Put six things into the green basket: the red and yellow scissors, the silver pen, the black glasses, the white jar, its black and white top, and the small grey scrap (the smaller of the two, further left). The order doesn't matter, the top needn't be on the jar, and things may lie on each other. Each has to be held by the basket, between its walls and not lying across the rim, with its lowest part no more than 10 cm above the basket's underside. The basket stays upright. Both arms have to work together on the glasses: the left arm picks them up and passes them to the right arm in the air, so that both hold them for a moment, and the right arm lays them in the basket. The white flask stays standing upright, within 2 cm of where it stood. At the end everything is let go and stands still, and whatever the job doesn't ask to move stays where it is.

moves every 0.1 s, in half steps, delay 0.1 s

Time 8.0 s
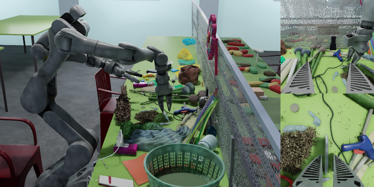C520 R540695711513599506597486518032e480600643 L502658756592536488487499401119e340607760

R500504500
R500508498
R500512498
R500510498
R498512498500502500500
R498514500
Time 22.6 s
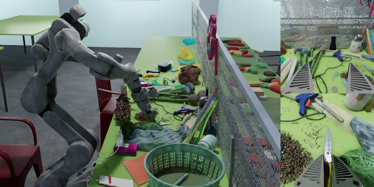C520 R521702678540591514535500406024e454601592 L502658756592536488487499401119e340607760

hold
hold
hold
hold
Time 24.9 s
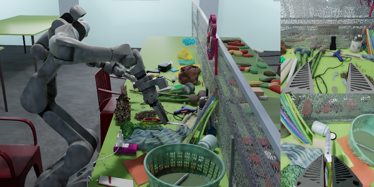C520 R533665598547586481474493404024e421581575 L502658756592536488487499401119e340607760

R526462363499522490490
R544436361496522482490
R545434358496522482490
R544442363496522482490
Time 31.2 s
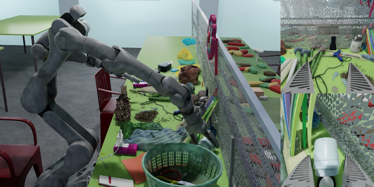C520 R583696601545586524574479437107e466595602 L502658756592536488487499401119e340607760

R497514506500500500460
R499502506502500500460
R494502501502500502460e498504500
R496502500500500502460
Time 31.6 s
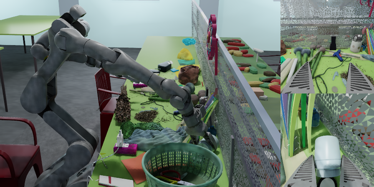C520 R583697601545586524574479436086e466598604 L502658756592536488487499401119e340607760

R498502502500500500460
hold
R496502496
R498502496
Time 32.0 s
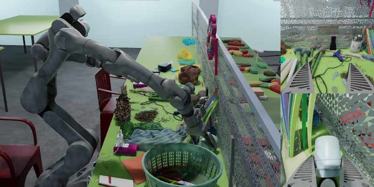C520 R583697602545586525574479437086e466598604 L502658756592536488487499401119e340607760

R498502496e500508504
hold
R496504498
hold
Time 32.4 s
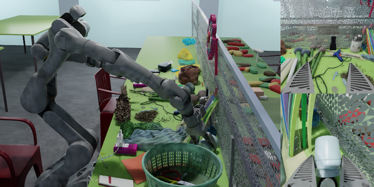C520 R582697601545586525574479436086e466599604 L502658756592536488487499401119e340607760

hold
hold
hold
R492476497498502502490
R483452492498506504490
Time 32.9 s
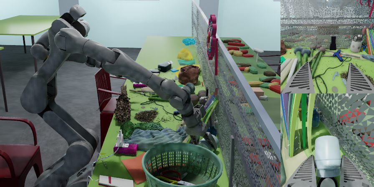C520 R581697602544586524574480436086e465594601 L502658756592536488487499401119e340607760

R474404483500514504490
R475368474500518502490
R467356455502526502490
R464358442502534502490e436424450
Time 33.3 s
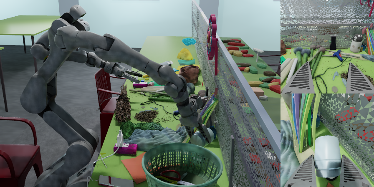C520 R572680597542589519566485427086e457577591 L502658756592536488487499401119e340607760

R455382418500542502490e435450457
R451400401500548502490
R446426385500554502490
R451438379500556500490
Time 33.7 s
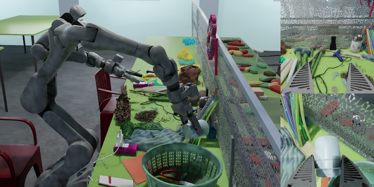C520 R559664578541591506538489408086e446569583 L502658756592536488487499401119e340607760

R448450375500556498490
R448454373500556496490e458520480
R448460369499556494490e458528482
R435476364499558494490
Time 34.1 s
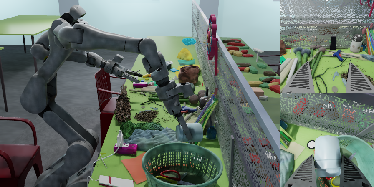C520 R548658555541591491500490400086e437570579 L502658756592536488487499401119e340607760

R439498362499558492490
R449510363499558488490
R469550379497550486490
R487580395497540486490
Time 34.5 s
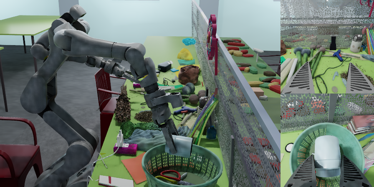C520 R537664532539589476461493408086e432576577 L502658756592536488487499401119e340607760

R500602428495526492490
R509606449496516496490
R517578472496506496490
R516554480
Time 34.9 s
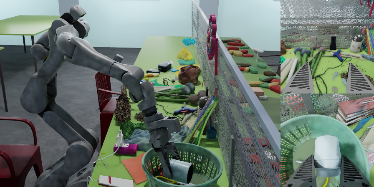C520 R536685522538588471449494414086e433583578 L502658756592536488487499401119e340607760

R519534488
R517528488
R515510490498500498515
R511496493498500498515
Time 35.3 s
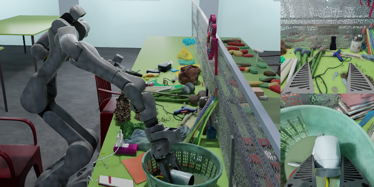C520 R537692521538588470448493415087e436586579 L502658756592536488487499401119e340607760

R513486495498498496514
R512486495498498496505
R513486495
R513484495
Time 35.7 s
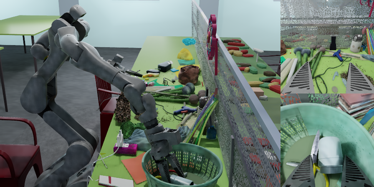C520 R537692521538587470448494415100e436587579 L502658756592536488487499401119e340607760

R512488495
R506492497
R504496498
hold
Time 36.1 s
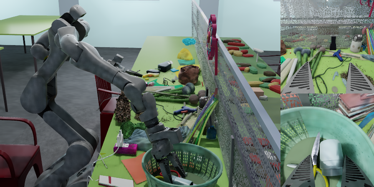C520 R538691520539587470449493414100e436587579 L502658756592536488487499401119e340607760

hold
hold
hold
R495476507
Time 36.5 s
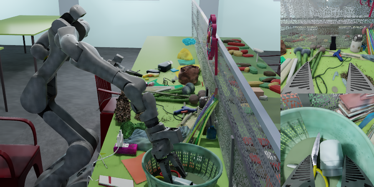C520 R538690520539587470449493414100e434585578 L502658756592536488487499401119e340607760

R487452511
R490418535
R496396555502502500500
R519402586504504498480
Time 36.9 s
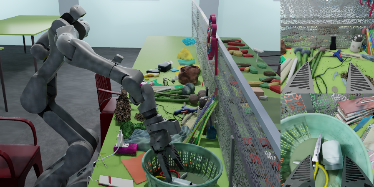C520 R537675528539587469447493415095e431582577 L502658756592536488487499401119e340607760

R533418603504504498480
R546440616504502500491
R556452615504502500500
R565466618
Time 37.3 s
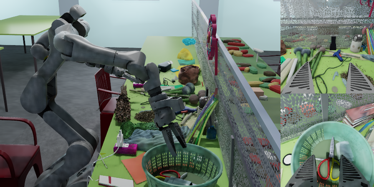C520 R546664550538588470445496417079e434577578 L502658756592536488487499401119e340607760

R567474618502502500500
R567488620e565498523
R569496619502502500500e570502531
R557534617
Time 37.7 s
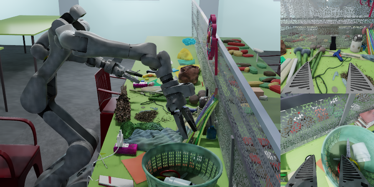C520 R558661570538588471443498418080e444576582 L502658756592536488487499401119e340607760

R558550612502502502500
R546584588
R533612563502502502500
R511628529
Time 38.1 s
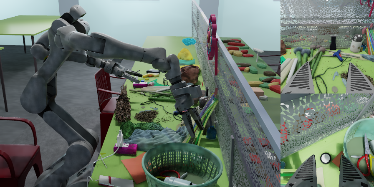C520 R569674587538588472442499419080e455581589 L502658756592536488487499401119e340607760

R496632504
R487606491
R487578491
R491540495
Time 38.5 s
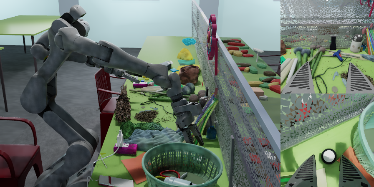C520 R569694587538588472442499419080e458589592 L502658756592536488487499401119e340607760

R492518497
R496506498
R496504498
R496504498
R496504498
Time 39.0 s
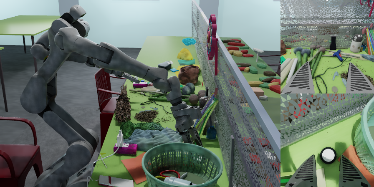C520 R568696587537588472442499419080e459590593 L502658756592536488487499401119e340607760

hold
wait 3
R511486489502502500500
R522472480
R519490490
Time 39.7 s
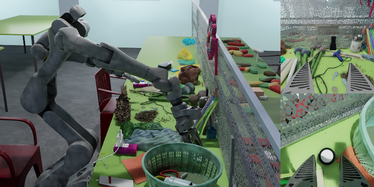C520 R569694584537589471441498419080e459590593 L502658756592536488487499401119e340607760

R511516505
R501520510
R500508504
hold
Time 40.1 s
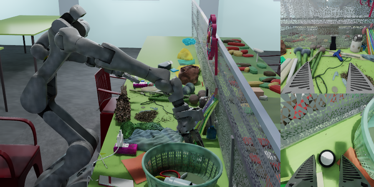C520 R570697585537589472441499419080e460591595 L502658756592536488487499401119e340607760

R504498502
R504498502
R504498502
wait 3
R502502502500500498500
R502508500
R500512502
R500510500
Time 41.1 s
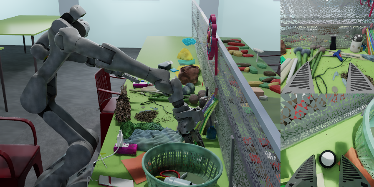C520 R571698585538588472441500419080e460592595 L502658756592536488487499401119e340607760

R500508500
R500510500
R500512500
R500510500
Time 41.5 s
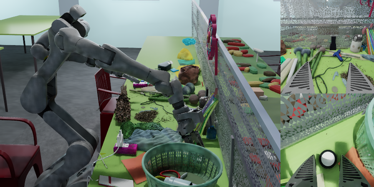C520 R571699585538588472441500419080e461592595 L502658756592536488487499401119e340607760

R500510498
R500510498
R498508498
R498508498
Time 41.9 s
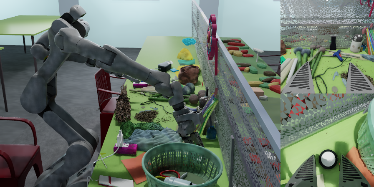C520 R571701585538588472441500419080e461593596 L502658756592536488487499401119e340607760

R498510498
R498510498
R498510498
R498512498
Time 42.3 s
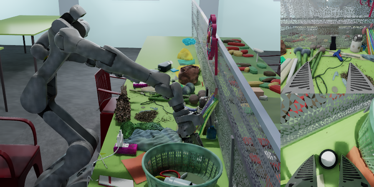C520 R571702585538588472441500419080e461594596 L502658756592536488487499401119e340607760

R498508498
R498510498
R498512498
R500500500
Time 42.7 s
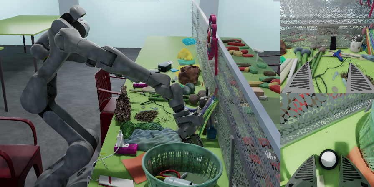C520 R571703586538588472441500419080e461595597 L502658756592536488487499401119e340607760

R500500500
R498500504
R496502504
R496498502
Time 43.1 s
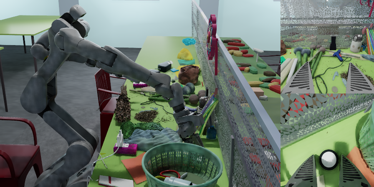C520 R572703585538588472441500419080e462595597 L502658756592536488487499401119e340607760

R498496502
R498496502502500500460
R498498500502500500460
R498498502500500500460
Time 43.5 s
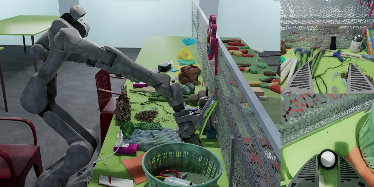C520 R571702585538588472441500419059e461594597 L502658756592536488487499401119e340607760

R500498502500500500460
R500498502500500500460
R500498500500500500460
hold
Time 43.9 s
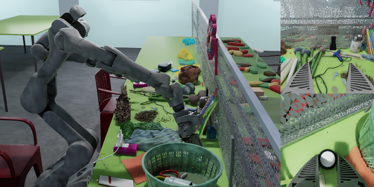C520 R572702585538588472441500419059e461594596 L502658756592536488487499401119e340607760

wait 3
R500478504
R505454508
R511414513
R512386517
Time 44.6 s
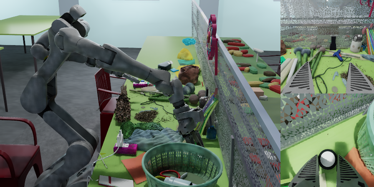C520 R572694587538588472441500419059e461590595 L502658756592536488487499401119e340607760

R506370503
R497366486
R475386450
R460406424
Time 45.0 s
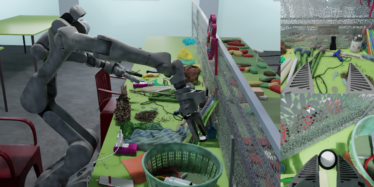C520 R571670585538588472441500419059e457580590 L502658756592536488487499401119e340607760

R441444398
R431472385
R429508381
R435528382
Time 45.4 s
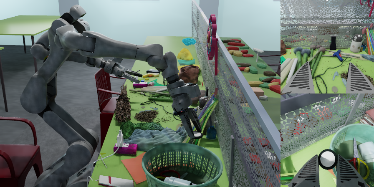C520 R559662564539588472442500419059e446577583 L502658756592536488487499401119e340607760

R451568399500502504490
R465598417
R480616448
R495614468
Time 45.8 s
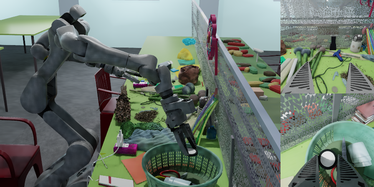C520 R553678548538588473441501419059e442582581 L502658756592536488487499401119e340607760

R502588486
R499566490e515540512
R501548492e511534511
R494552497
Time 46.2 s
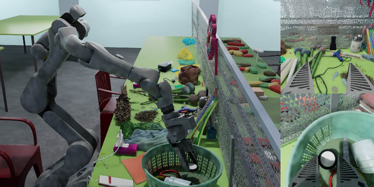C520 R555690545538588472441500420059e445588583 L502658756592536488487499401119e340607760

R494532499500498502514
R498512498498498500514
R498504496498500500514
R498504496498500502505
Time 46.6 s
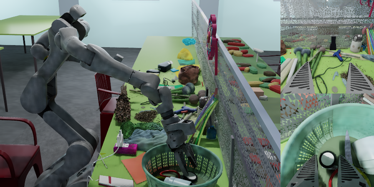C520 R555694546538588473441500419071e446590584 L502658756592536488487499401119e340607760

R498504496
R496506498
R494506499
R496504498
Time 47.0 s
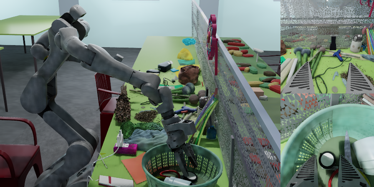C520 R555694545537588472441499419071e446590584 L502658756592536488487499401119e340607760

hold
hold
hold
hold
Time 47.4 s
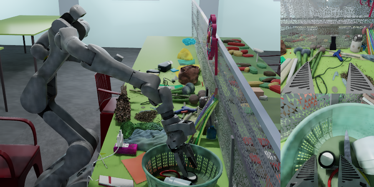C520 R554694545537589472441499419071e446590584 L502658756592536488487499401119e341609762

R494476505498494502500 L520514518508506503460
R487452509496488504500 L538526534517512506460
R480410520493476509500 L570536553525522509460e582612612
R475384529489466513500 L592544567532528513470e621622650
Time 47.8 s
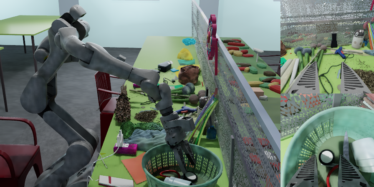C520 R551687547535590473449494414071e444586582 L508664764589543486480509402066e350618772

R475374553488456515500 L608540571534532518479
R475380571486450518500 L613534577534534520500
R476404597486444520467e504464500 L614528586535532526500
R480424615486440522467e517470506 L612526591536530532500
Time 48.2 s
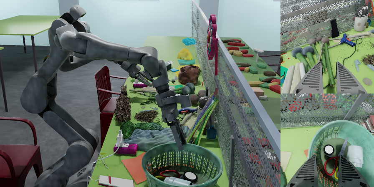C520 R545665561532591475483480404055e443576581 L527675780576562479456525414044e382629803

R480462631486440522483 L611516601538530538500
R487478638488440519500 L608512607540528540500
R493492642490442517500 L604500626544526540500
R493500642490442517500 L599488638544524540500
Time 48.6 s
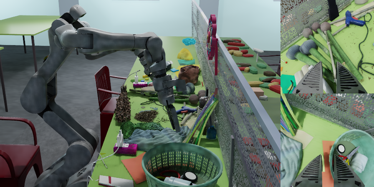C520 R541661586527594479526472408037e448572584 L544684797548586484431526433044e421611825

R495506641490442517500 L591470653544526532500
R493506644490442517500e557464542 L586456668541528526500e638396477
R491508644492442517500e555460548 L570454684541532522500e612430472
R497502645492442515500 L552458686539536524500e601440467
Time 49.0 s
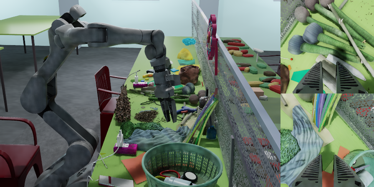C520 R538664612522596482563472428037e458567591 L553688823525597501414523454044e449591824

R498504647493442513500 L526462670537538526500e593430466
R493510646496440515500 L507464646533540527500
R491510646496440515500 L504460614526532521500
R492508648495440513500 L510456575520522514500
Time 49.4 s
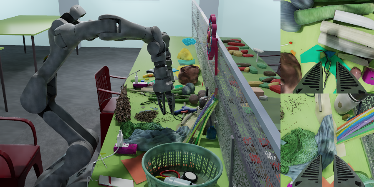C520 R536666639517597486589478460037e468560604 L551687853506598520402509482044e465582818

R492508648495440513500e541454586 L513472531509512505500
R489508646497440512500e538462589 L513482507
R495504645499438510500 L506494499
R491510644499438512500
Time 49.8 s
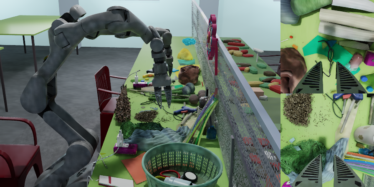C520 R534668667514599490599486500037e476554620 L552684856505597523401508487044e470578815

R489512642497440512500
R487514642499440510500 Le506484497
R483520643501440512500e524538578 Le506482495
R481524645501440512500e521552580 L512484501
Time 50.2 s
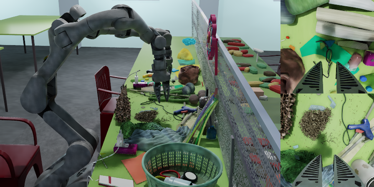C520 R533671693510599493591494540037e481556637 L552684856504597524401507488044e470577815

R477534643503440512500
R477540643503440512500 L492508503
R479550639503442512500 L494504501
R476558637505442510500 L500500498
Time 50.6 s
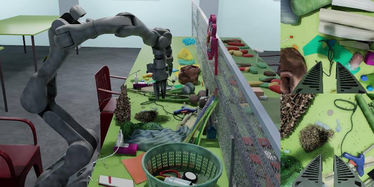C520 R531678718505600496569499573037e482569654 L552684857504597524401507488044e470576815

R475576621505448510500
R473590607505456508500 Le508484495
R475582571505470506500 Le509484493
R475568547503482506500e445608568 L514484501
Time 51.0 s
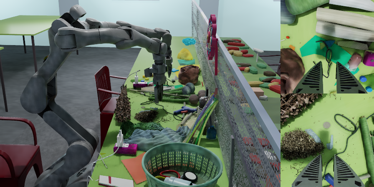C520 R529693738502600500545499590037e478588671 L552684857505597524401508488044e471575814

R486536522500492504500e462570540
R475526511503498508500 L490508503
R488508505 L494506503
R494500505
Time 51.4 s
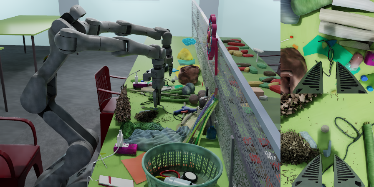C520 R528697739501600500541500591037e472599678 L552684857504597524401507487044e471574814

R497498506
R497498506
Re504494496
Re506492495
